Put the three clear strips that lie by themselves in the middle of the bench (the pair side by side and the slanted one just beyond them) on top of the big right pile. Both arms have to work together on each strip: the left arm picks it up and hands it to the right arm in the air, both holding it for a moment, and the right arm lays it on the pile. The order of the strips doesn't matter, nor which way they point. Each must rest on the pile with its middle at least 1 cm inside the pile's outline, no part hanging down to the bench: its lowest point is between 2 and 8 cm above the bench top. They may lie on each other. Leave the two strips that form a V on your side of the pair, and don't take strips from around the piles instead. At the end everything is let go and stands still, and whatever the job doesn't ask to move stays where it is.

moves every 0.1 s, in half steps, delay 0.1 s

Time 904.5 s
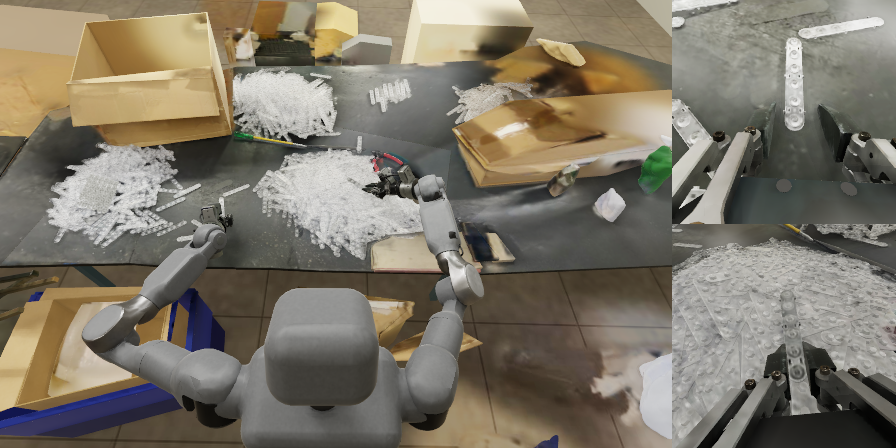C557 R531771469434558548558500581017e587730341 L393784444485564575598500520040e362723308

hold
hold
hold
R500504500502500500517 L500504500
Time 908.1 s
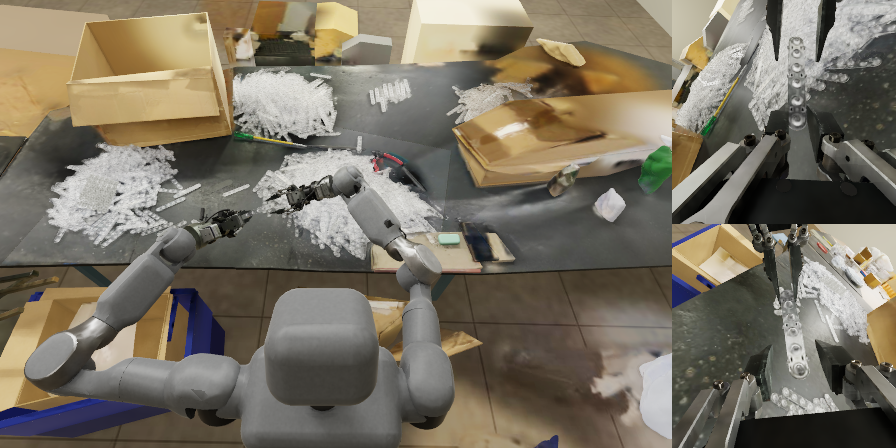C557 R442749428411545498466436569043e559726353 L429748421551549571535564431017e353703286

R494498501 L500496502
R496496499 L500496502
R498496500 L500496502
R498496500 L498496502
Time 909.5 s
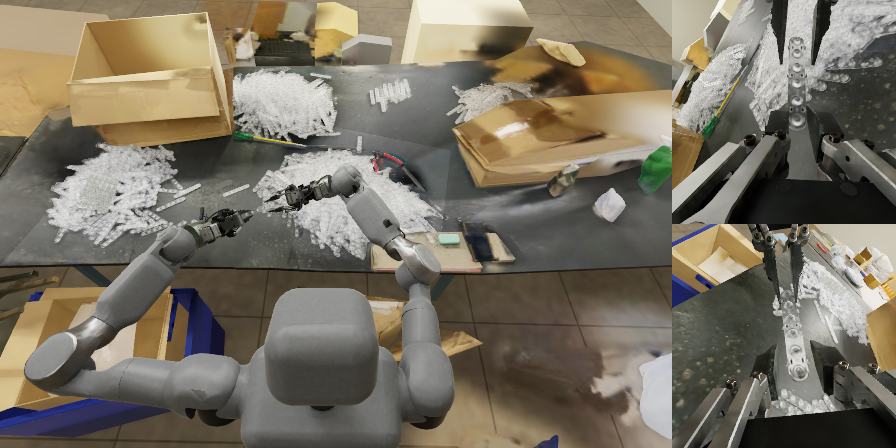C557 R442748428411545498466435569025e558725353 L429748421551549571534564431017e353703286

R500500500500498500491
R500500500500498500491
R500500500500500500491
hold
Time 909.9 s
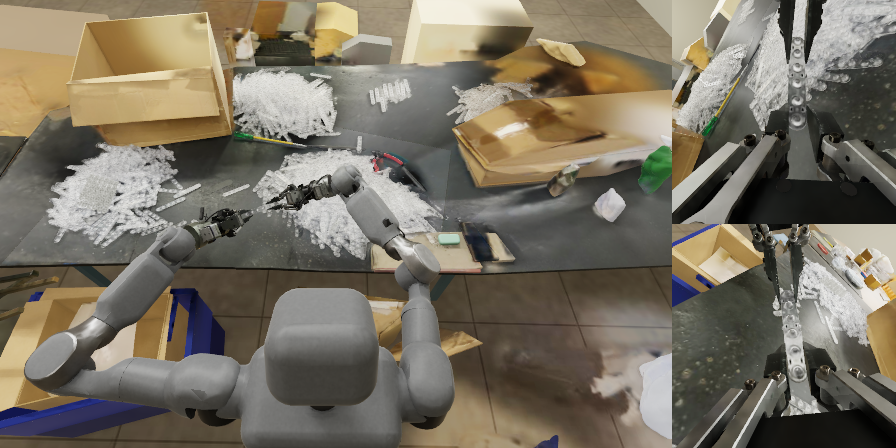C557 R442748428411545498466435568017e558725354 L429747421551549571534564432017e353703286

hold
hold
hold
L500500498500500500531
L500500498500500500531
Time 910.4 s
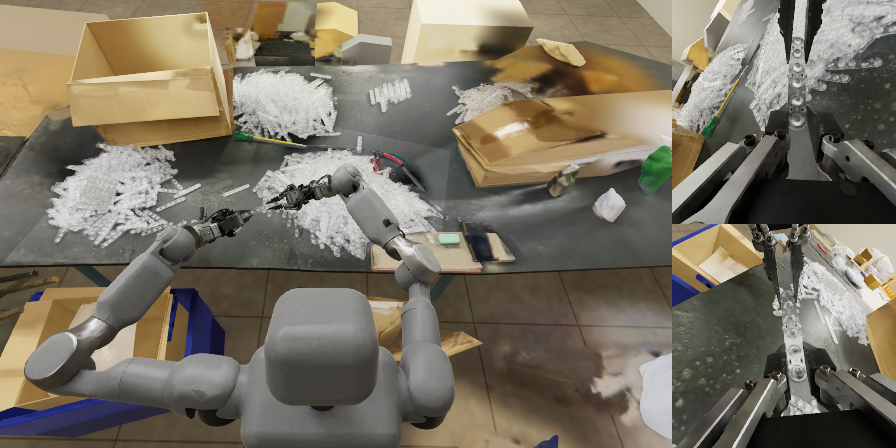C557 R442748428411545498466435568017e558725354 L429747421551549571534564432020e353703286

L492490487498498500524
L486480475498498500508
R517504507496506501490 L464496513489490490500
R532506513492512501490e535496495 L449522553481482481500
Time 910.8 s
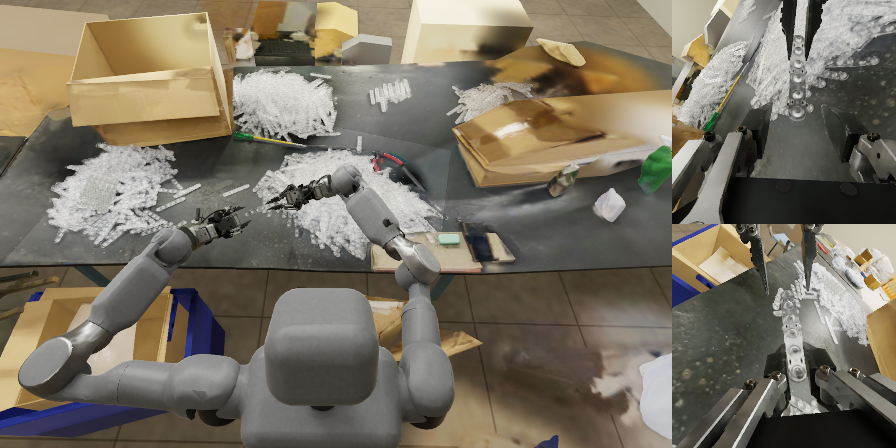C557 R442748428411545498466436569017e559725353 L426746419550550571537562431046e353703285

R561510526486522500490e556502489 L431546588475474478500
R582516531482526499490 L427556606471472477500
R602514536477532503490 L426560612471470475500
R613516544473538502490 L422558613471470475500
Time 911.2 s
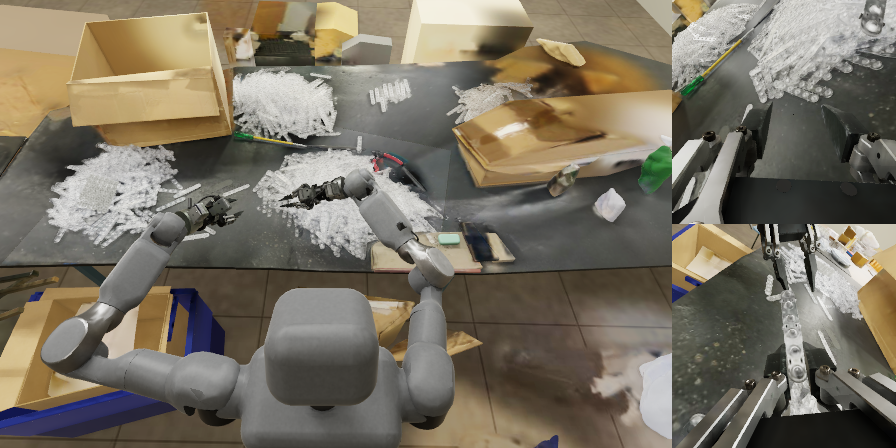C557 R455750433411544507479444580017e569727350 L415755436547555569557540429046e356708298

R617514545473540502490 L420560611470470475500e549550601
R617512543473540502490 L418558613471468475500e562546609
R617514543473538504490 L425558604475470476500
R617514545473538504490 L429558592477474478500
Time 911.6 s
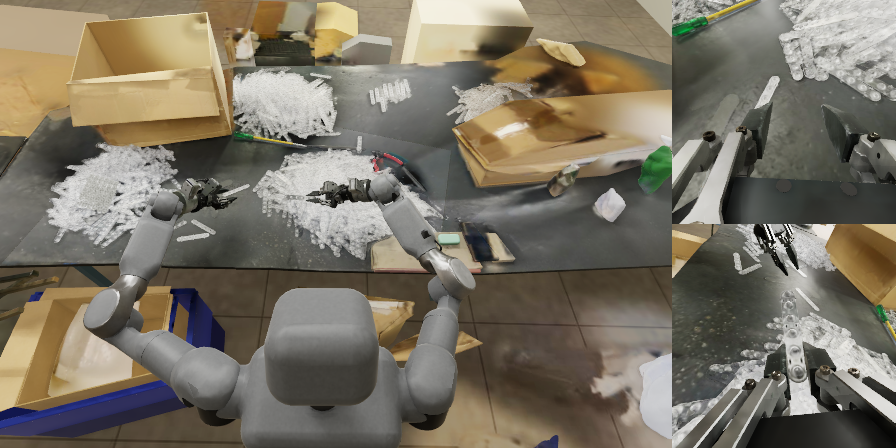C557 R478754443415546524505462593017e583730344 L403767458544561565576514436046e366716319

R617516545473540502490 L447552565484480485500
R617512545475540502490e530510474 L461552542489486492500
R617512545475540502490e523508479 L481540519494494497500
R616512547473540504490 L493524509
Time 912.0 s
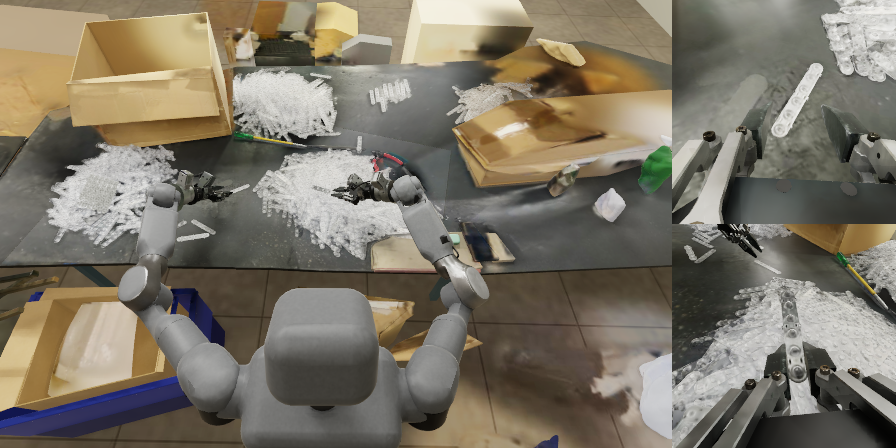C557 R502757452423551538533481593017e591731338 L395777470543564564583500444046e378719334

R607514541475536504490 L496512501
R599516540479532503490 L500508500
R566522529486522502490 L504504501
R542530519492514501490 L504502501
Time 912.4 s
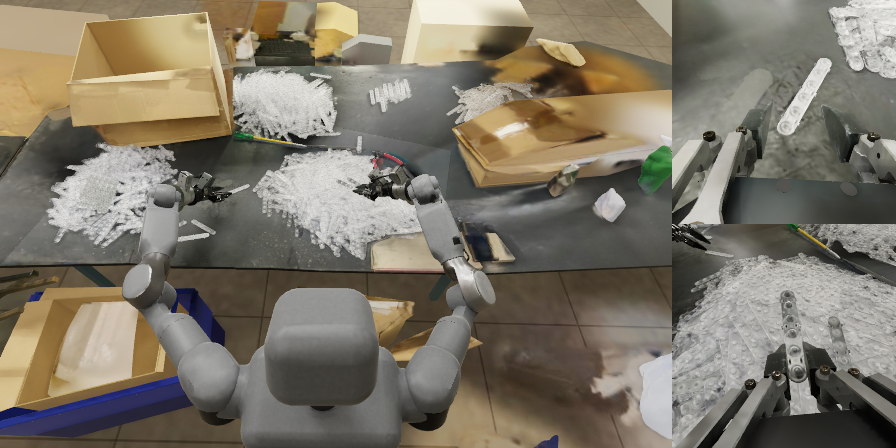C557 R522762459432557546554497584017e594730336 L394779471543564564583500445046e380719335

R517526507496506499490
R504522501
R500510502
R500504502
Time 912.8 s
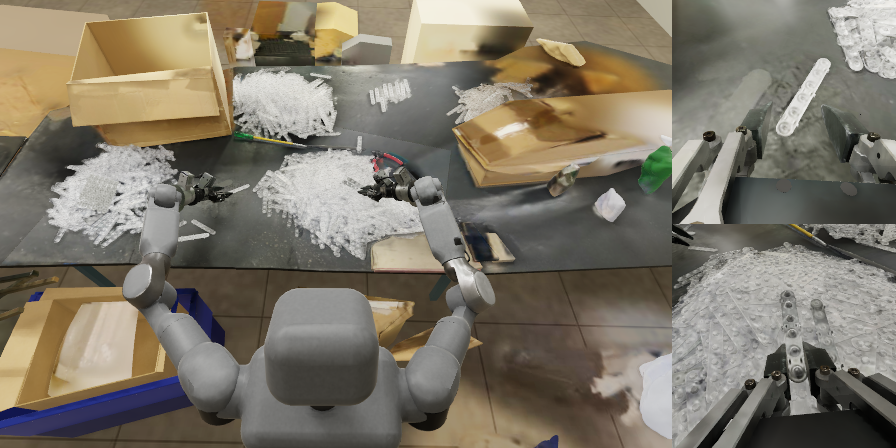C557 R526766461434559547558500581017e594731336 L394779471543564564583500445046e380719335

hold
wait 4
R500506500 L500504500
R500512500 L498508500500504500500
R500514498 L498510500
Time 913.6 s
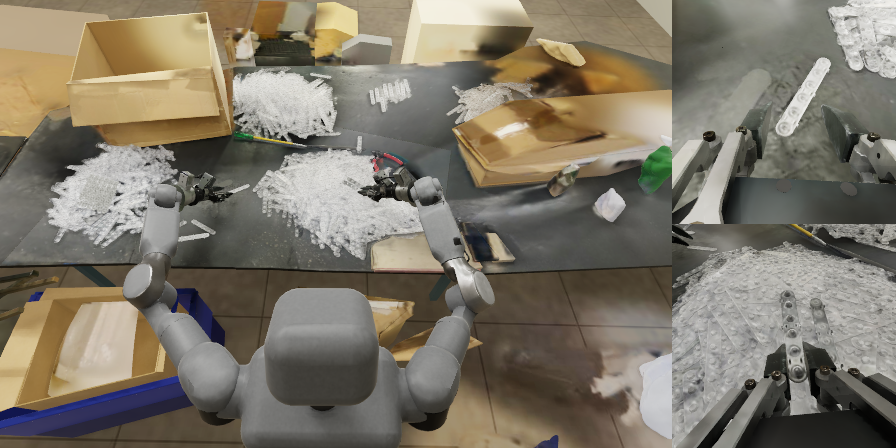C557 R526767461434558547558499581017e593731336 L395780471543564563583500444046e380719336

R500518498 L493508503500502500500
R500518500 L495504503
R500516500 L495504503500502500500
R500516500 L498506502
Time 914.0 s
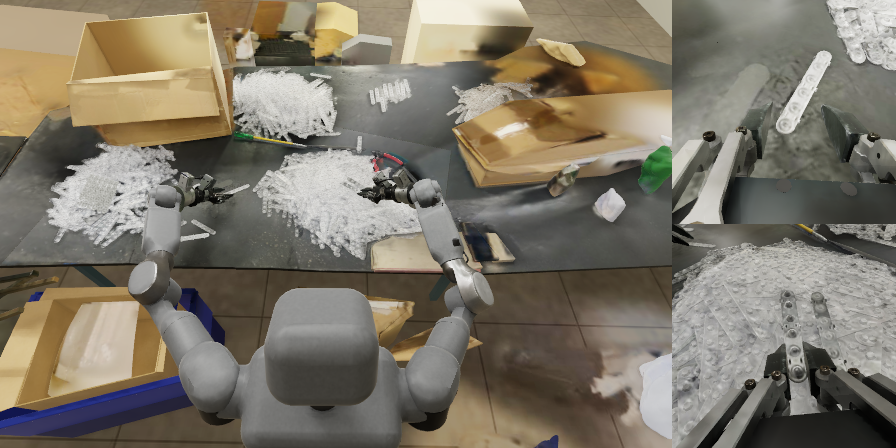C557 R526769461434558547558499582017e593732336 L394782471545564562581500442046e383719338

R500518500 L498508502
R500518498 L498508500
R500500500 L500500500
R500500500 L500500500
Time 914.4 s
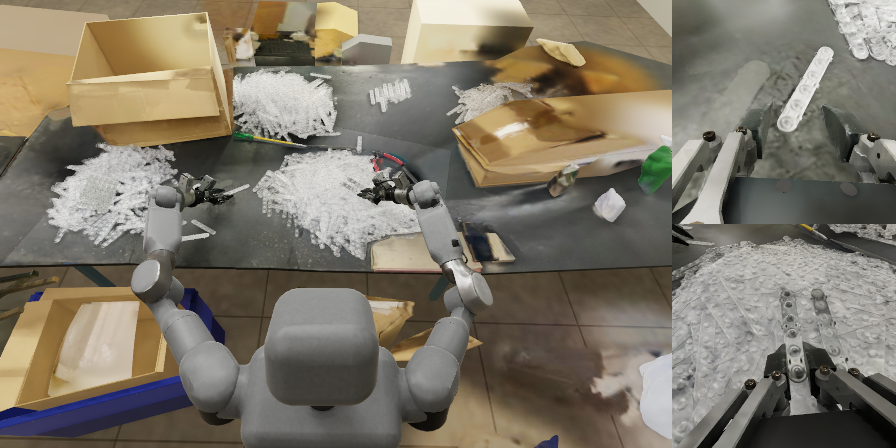C557 R526771461434558548558499582017e593733336 L394783471545564562581500441046e384720339

hold
hold
hold
R500502500500500500517 L500502500
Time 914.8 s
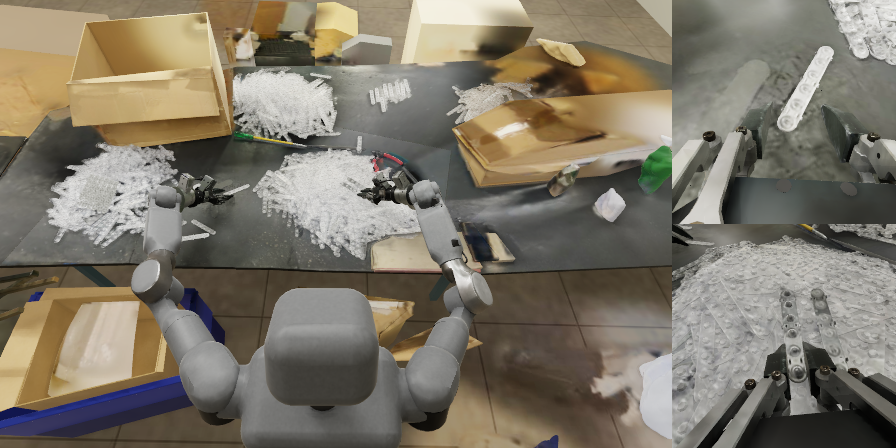C557 R526771461434558548558499581017e592733336 L394783471545564562581500441046e384720339

R500502500500500500517 L500506500
R500502500502500500514 L500506500500500500460
R500500500502500500505 L500502500500500500460
L500502500500500500471
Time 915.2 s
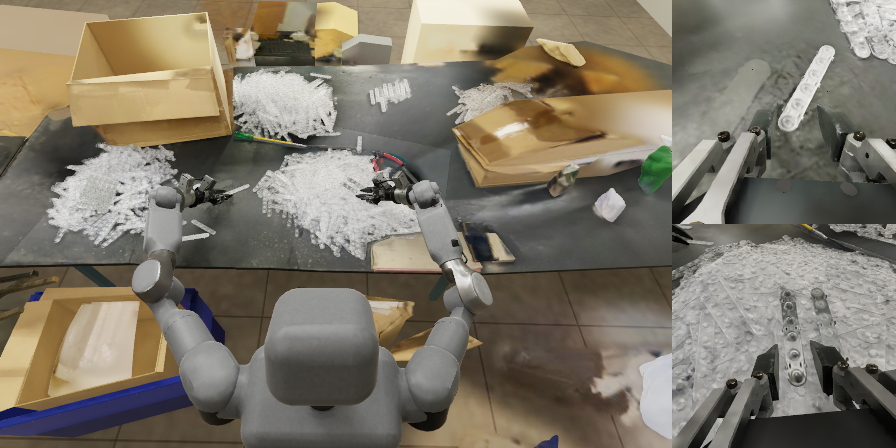C557 R525771461434558548558499582033e592733336 L394784471545564562581500442027e384720339

L500502498500500500489
L500502498500500500490
L500502498498500500490
hold
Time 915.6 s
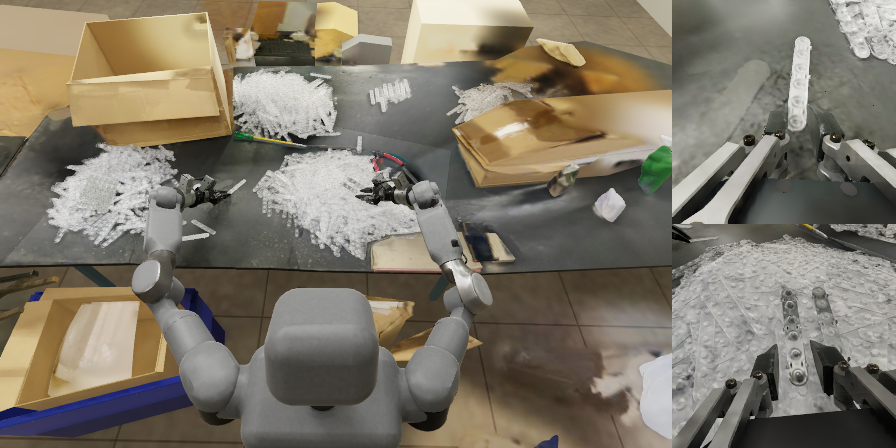C557 R525771461434558548558499582033e592733336 L394784471545564562581500441018e384720339

hold
hold
hold
R502480498 L500488500
R505462495 L500474500
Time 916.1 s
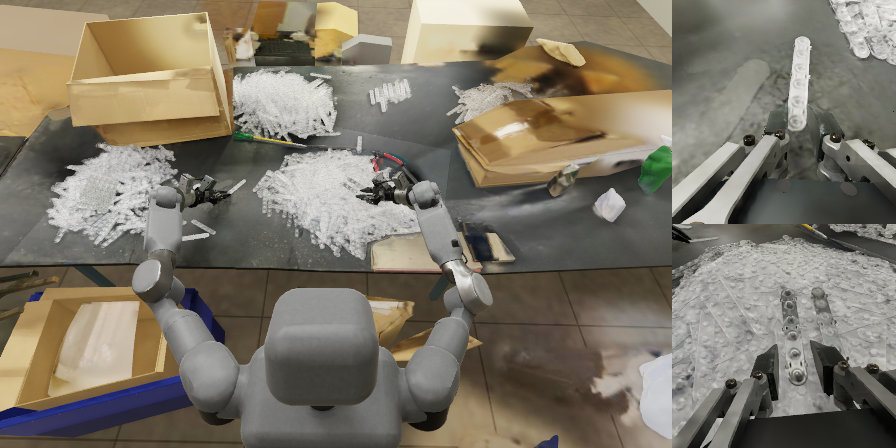C557 R526771461434558548558499581033e593733336 L394784471545564562581499442018e383720338

R490436488504492501500 L508452489506504503490
R471420479510484500500 L516436478509506505490
R428434467523470497510 L539438456517512511490
R392458453531456497510 L562444439522518514490
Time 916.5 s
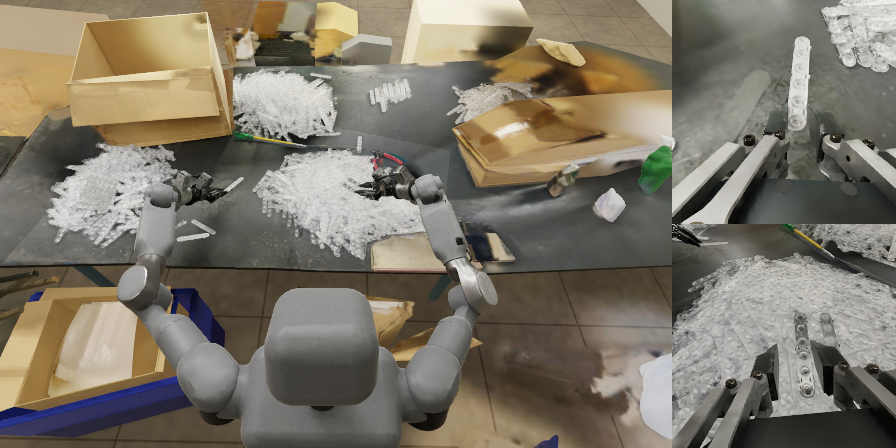C557 R522759458430555546551494586034e594730336 L394775468543564564580505441018e376718331

R375478444531452497507 L575452425522522516490
R375478444531452497500 L577452425522522516490
R375476444531452497500 L575454425524522516490
R375474446531452497500 L569456424524520518490e463492423
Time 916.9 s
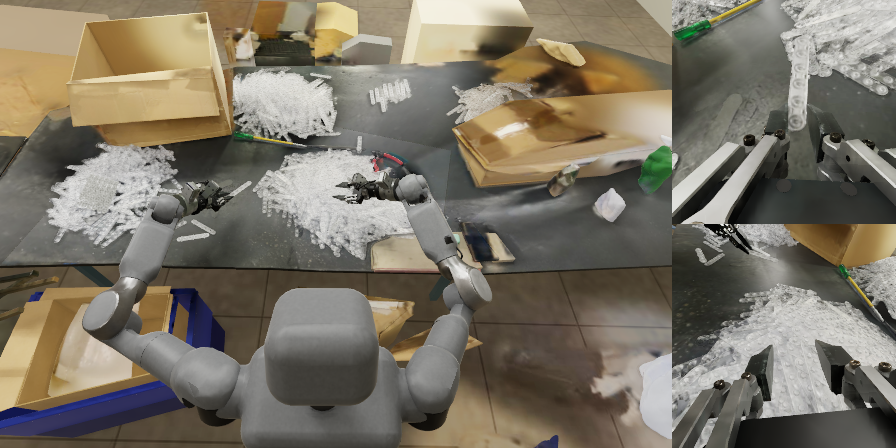C557 R498752448418547532520471594042e590730339 L405766454544559568571524434018e363716313

R377472446531452495500 L567456423522520518490e469490428
R378474449531454495500 L569450424524520516490
R378472449533452497500 L564452425524518516490
R377474448531452497500 L565456423522520516490
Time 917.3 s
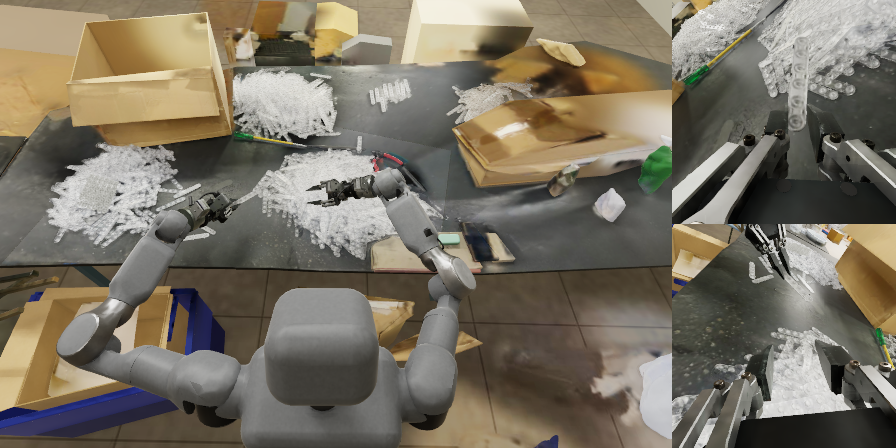C557 R473746436411544513487449585042e580728346 L415757439544553572558544432018e357713299

R389484460525462496500 L564458429520518515490
R400492468519472497500 L555462436518516513490
R422512482510484498500 L547470447515514510490
R436524492502494498500 L533478459511510508490
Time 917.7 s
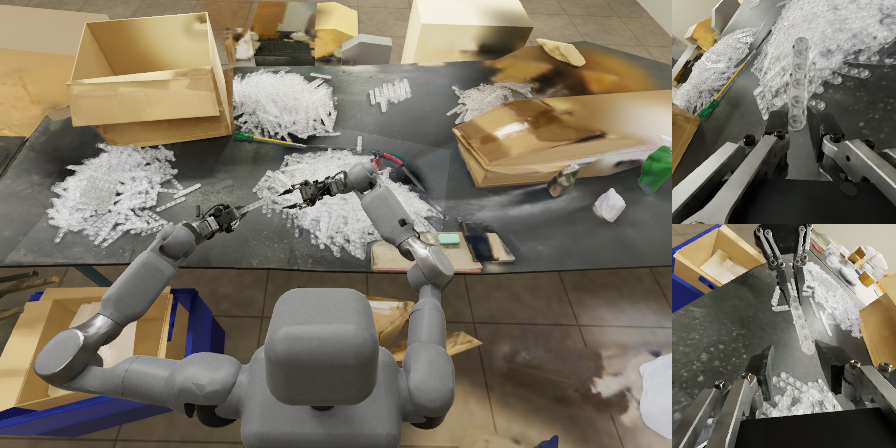C557 R452743429410544499467436569042e566725352 L425750427547548574545559433018e353707289

R454526499 L525486471507506505490
R464522498 L515492482504504503490
R478516499 L507496491
R486512498 L503496496
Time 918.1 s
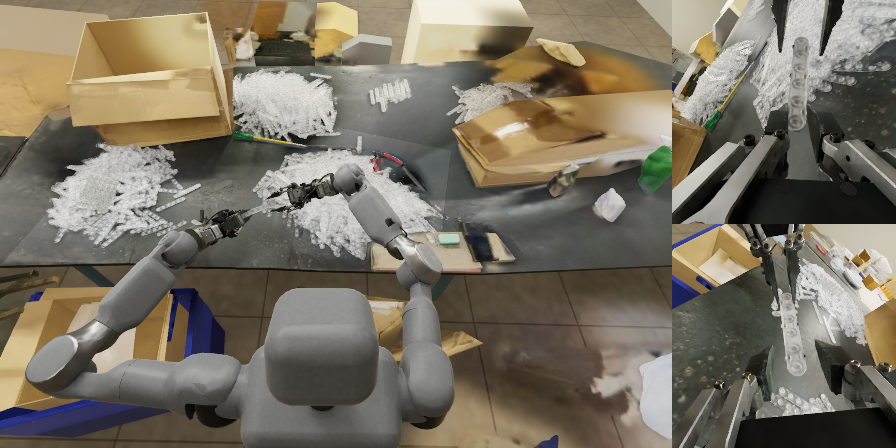C557 R443747428410544498466435568042e559725354 L429747422548546575541563434018e353705285

R494508499 L502496498
R496506499e504490503 L502496498
R498504500e506490503 L502496498
R504504501
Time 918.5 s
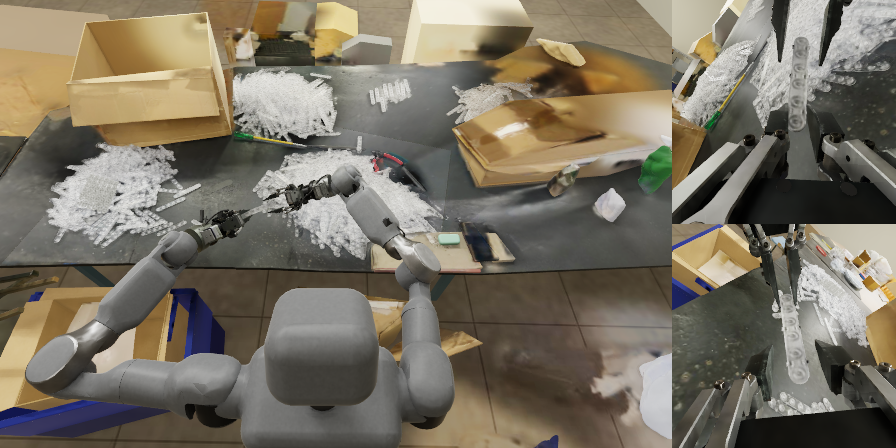C557 R441748428410544497466436569042e558724354 L429748422548546574541563434018e353705285

hold
hold
hold
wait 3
R500500500500500500465
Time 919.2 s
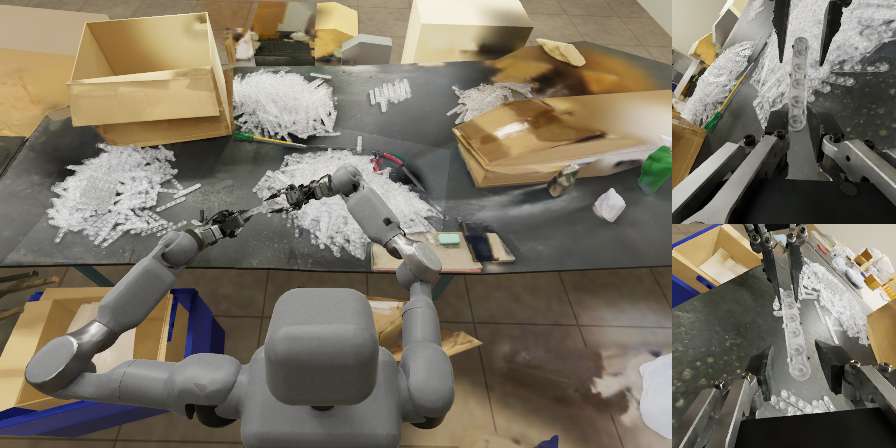C557 R442748428411545497466436569042e558724354 L429747422549546574540564434017e353705285

R500500500500500500465
R500500500500500500475
R500502500500500500491
R500502500500500500491
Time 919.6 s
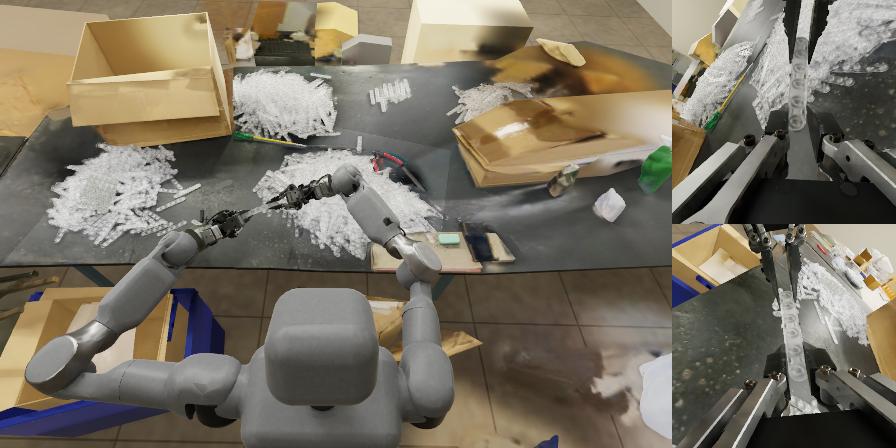C557 R442748428410544497466436569017e558724354 L429747421549546574540564434017e353705285

R500502500500500500491
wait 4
L498500500500500500528
L498500500500500500528
L492490485500500500522
L489480470500500500507
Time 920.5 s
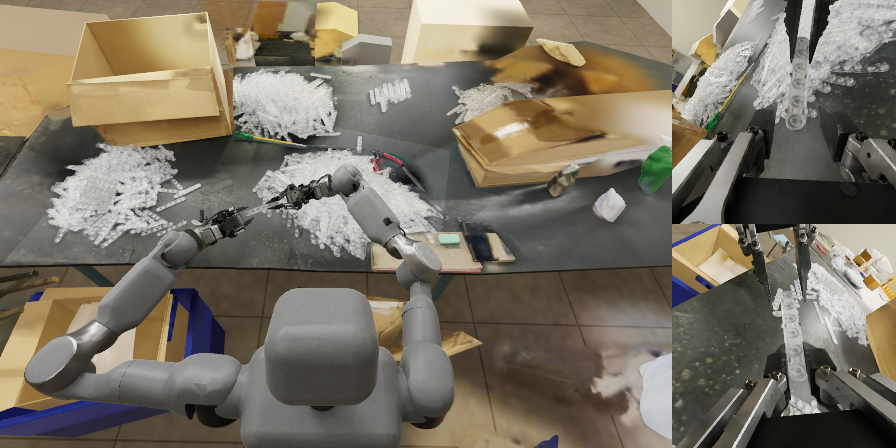C557 R442748428410544497466435568017e559724354 L429747421548546575541564434040e352704283

R517502505496506499490 L475468450
R535506511490514500490e542500492 L464462432
R567508523484524501490e568508482 L461468437
R591518528478532499490 L470476449
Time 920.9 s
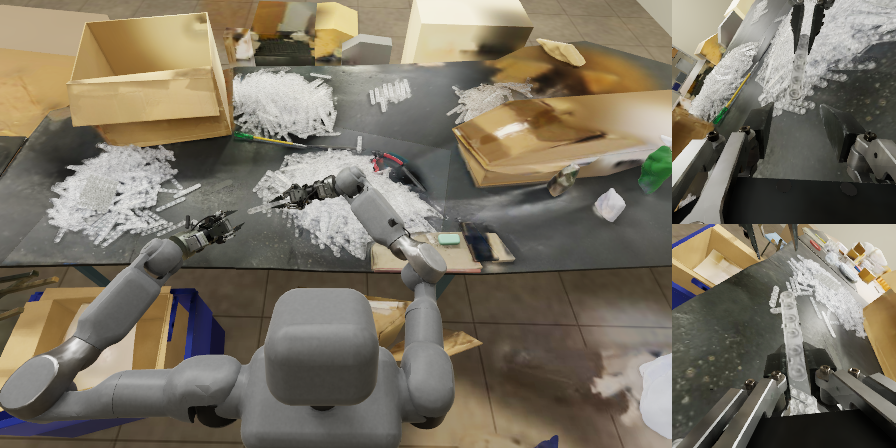C557 R446748430410544502472439574017e564724352 L422740411548545575541564435044e352696272

R610514533473540502490 L485488465
R620514537471544504490 L491496480
R626514538469544503490 L502502490
R626514538469544503490 L501502496
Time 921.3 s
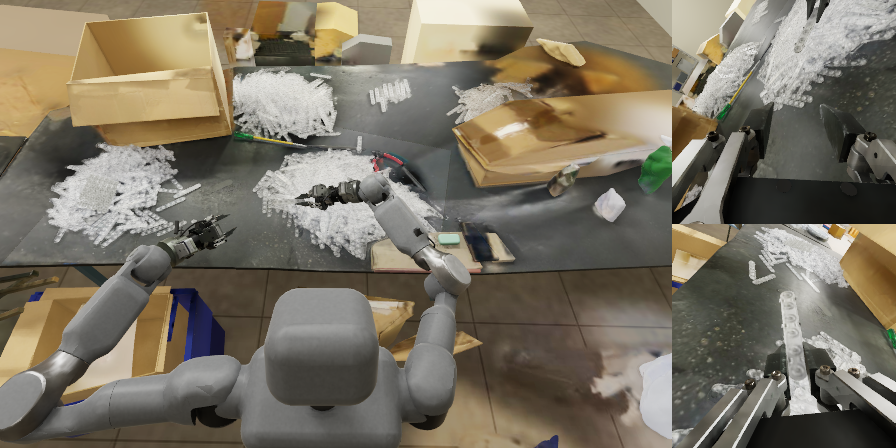C557 R469752437413546519496456590017e580728345 L418737405548545575541564435044e353691264

R627512540469546503490 L503502496
R627514540469546503490e549522457 L503502496
R627512540471546504490e540520462 L503502496
R625510540471546506490 L505504497
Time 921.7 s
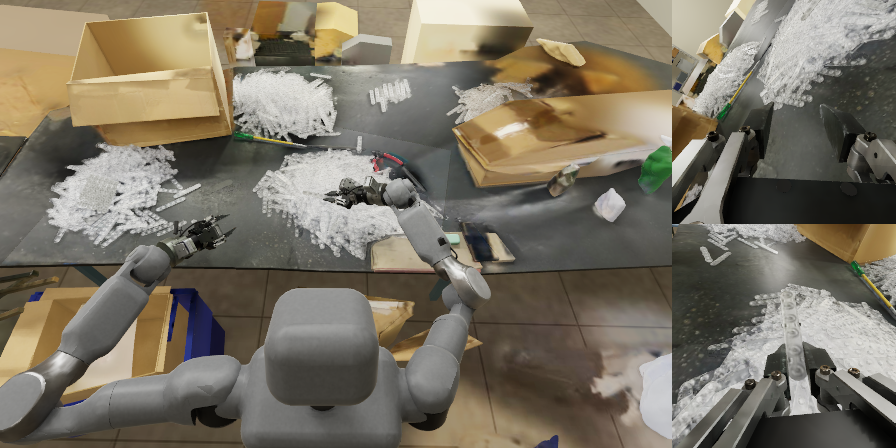C557 R495756446421551535528479594017e592731338 L418737405548545575541564435044e353690264

R616514536473542504490 L504504499
R604516534475538502490 L502502498
R571526523482526501490
R548532516490516502490
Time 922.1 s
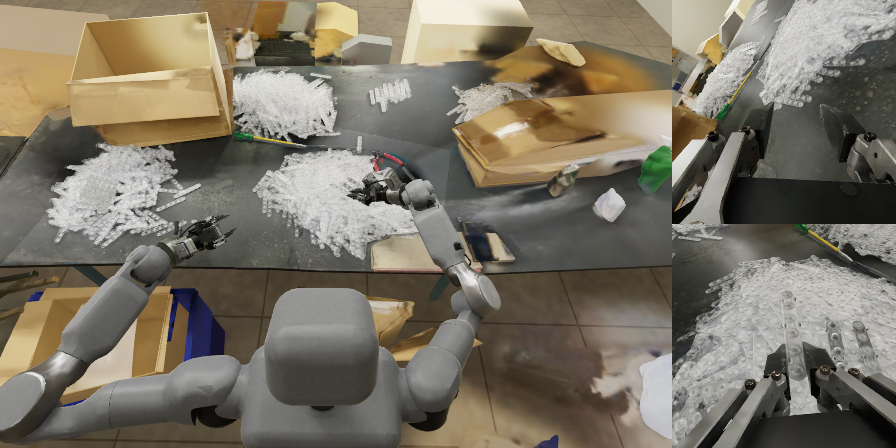C557 R516760453432557546554496584017e597732333 L418737405548546575541564435044e353690264

R521530505496508501490
R510522502
R502508500e508490499
Re508486501
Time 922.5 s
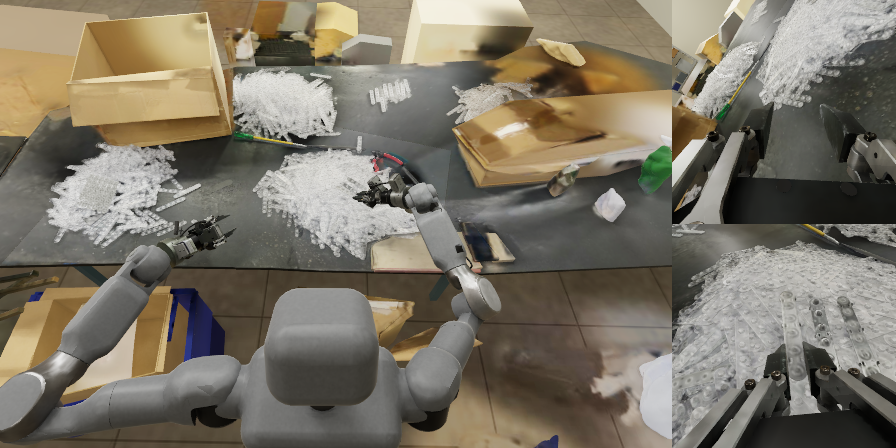C557 R520766454434558547558500581017e598733332 L418737405548546575541564435044e353690264

R504500503
R502496502
R502496502
R502496502
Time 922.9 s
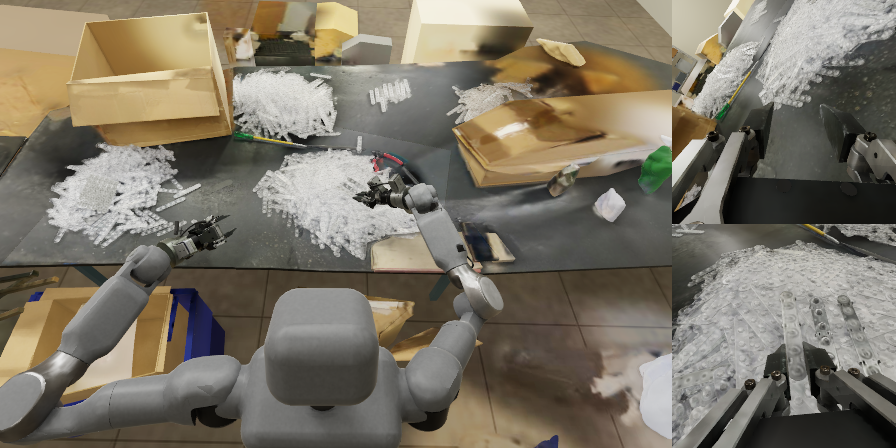C557 R520766454434558547558500581017e599732332 L418737405548546575541564435044e353690264

R502496502
R502496502
R502496502
hold
R500504500
R500512500
R500514500
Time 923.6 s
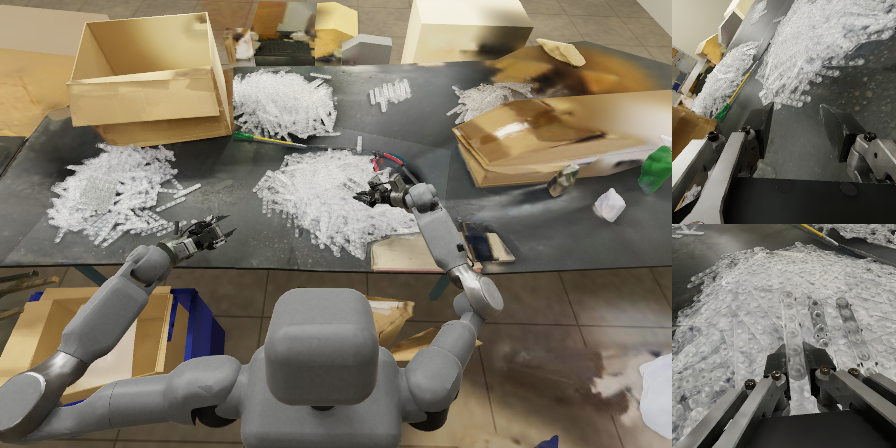C557 R521766454434558548558499581017e598732332 L418737405548546575541564435044e353690264

R500520498
R498520498
R498518498e506490501
R498518498e506488501
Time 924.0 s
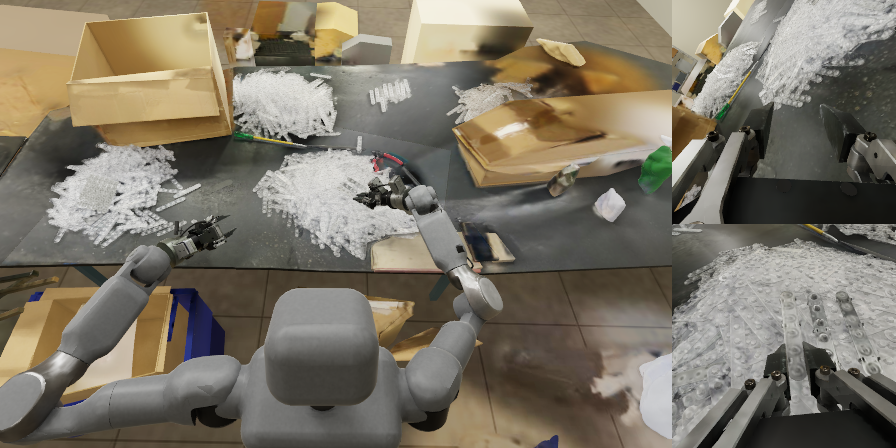C557 R520768454434558548558500581017e599732331 L418737405548546575541564435044e353690264

R504518501
R504516501
R500500500
R500500500500500500490
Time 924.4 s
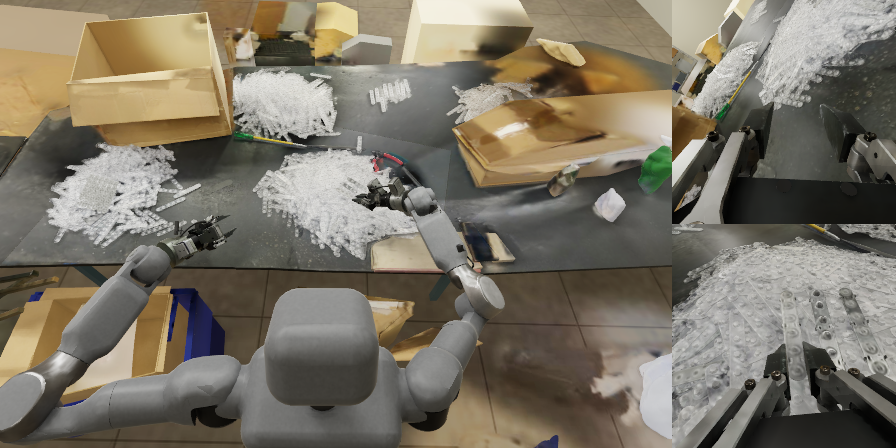C557 R520770454434558548558499581017e599731332 L418737405548546575541564435044e353690264

hold
hold
hold
R500502498500500500518
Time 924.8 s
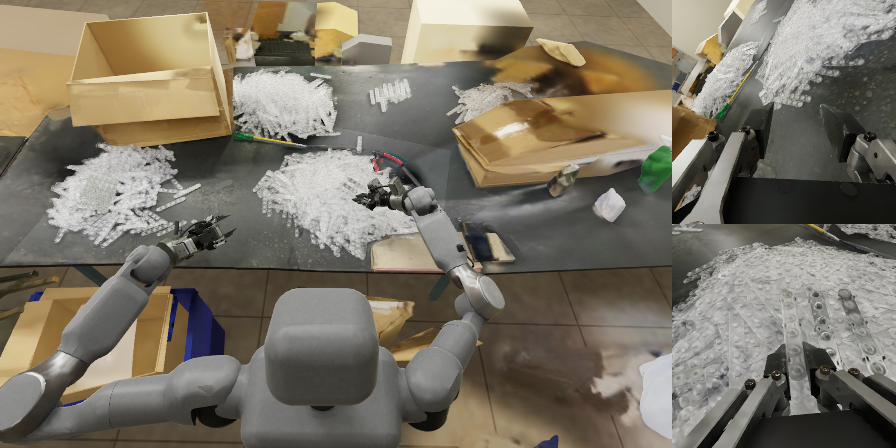C557 R520769454434557548558499581017e599731332 L418737405548546575541564435044e353690264

R500500500500500500518
R502482498500500500514
R505464497500500500505
R512428490
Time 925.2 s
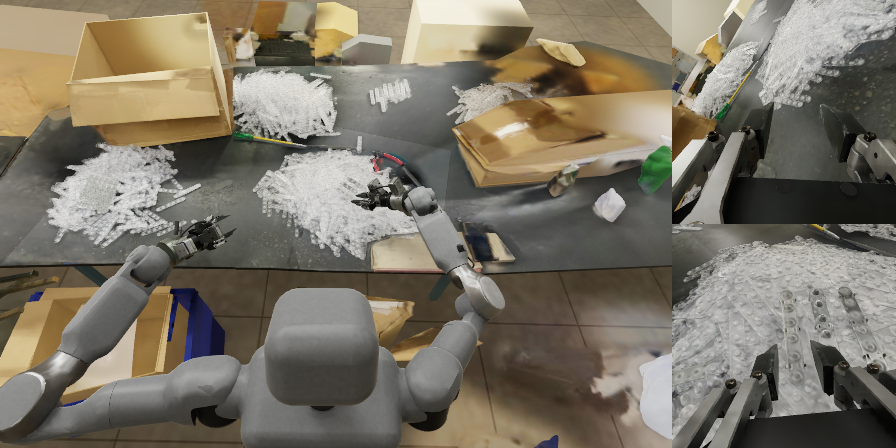C557 R521769454434558548558499581033e600730331 L418737405548546575541564435044e353690264

R518402487e531452495
R520404491e529450494
R520428491
R509460491
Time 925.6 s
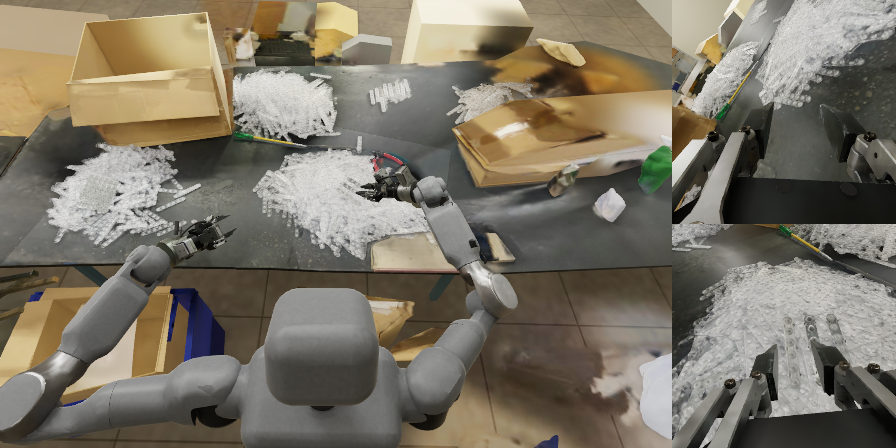C557 R524753452434557548558499581034e604723330 L418737405548546575541564435044e353690264

R505474495
R501488496
R500494498e506484499
R498496498e506486499
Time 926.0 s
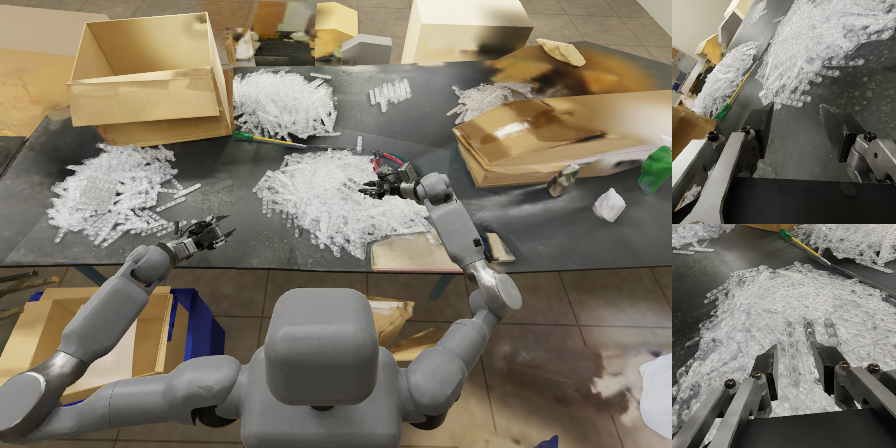C557 R525749451434557548558500581034e606721330 L418737405548546575541564435044e353690264

hold
hold
hold
hold
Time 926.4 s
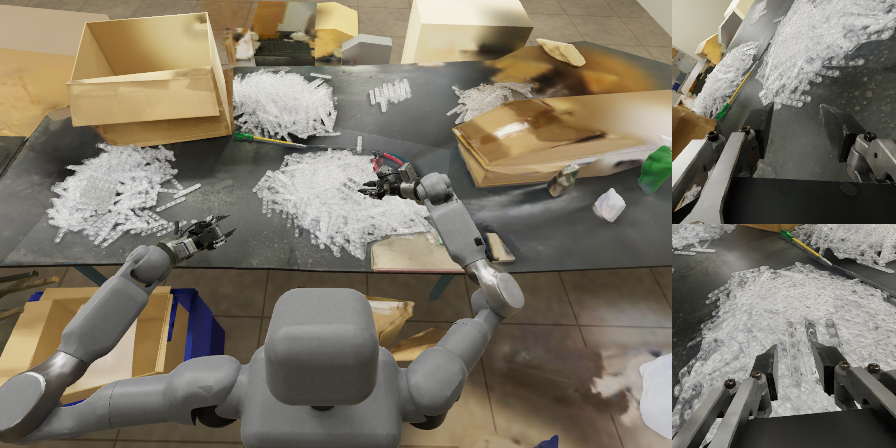C557 R525748450434558548558500581034e607720330 L418737405548546575541564435044e353690264

hold
hold
hold
hold
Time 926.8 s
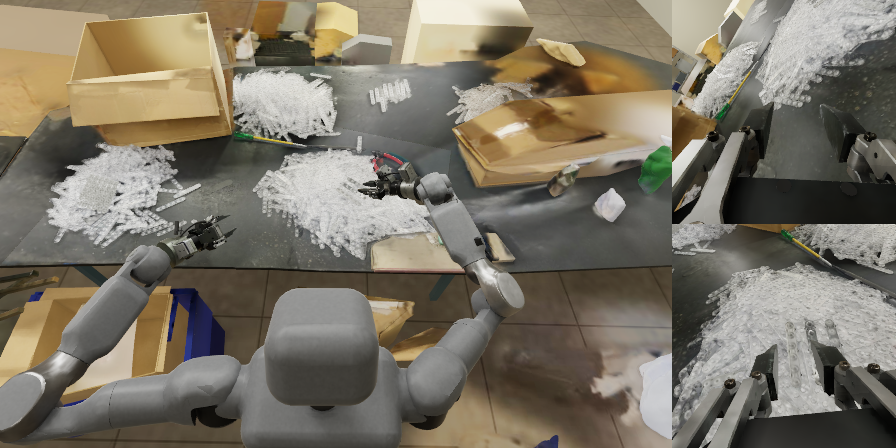C557 R525748450434558548558499581034e607719330 L418737405548546575541564435044e353690264

hold
hold
hold
hold
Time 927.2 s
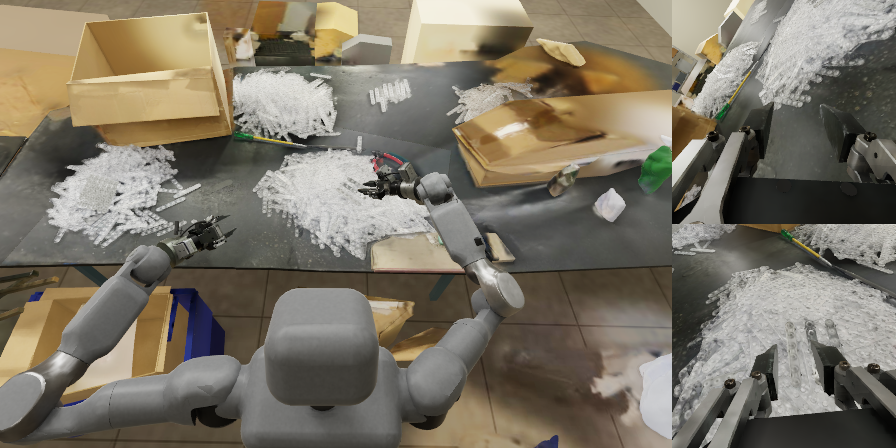C557 R525748450434558548558499581034e607719330 L418737405548546575541564435044e353690264

hold
hold
hold
hold
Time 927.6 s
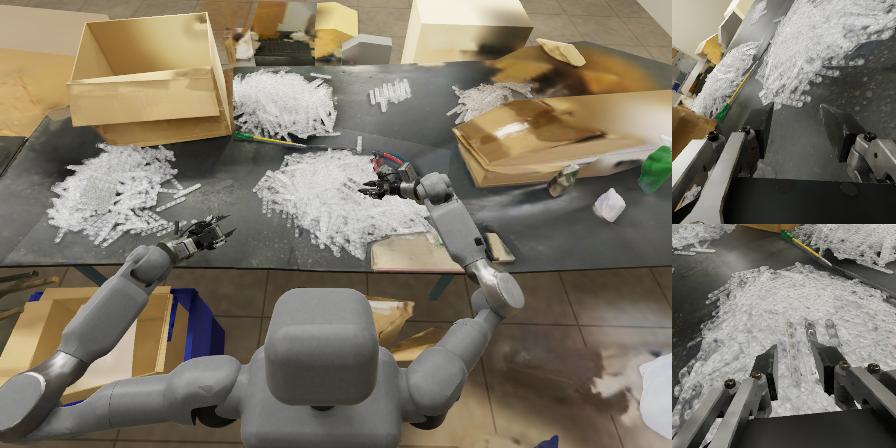C557 R525748450434558548558499581034e607719330 L418737405548546575541564435044e353690264

done
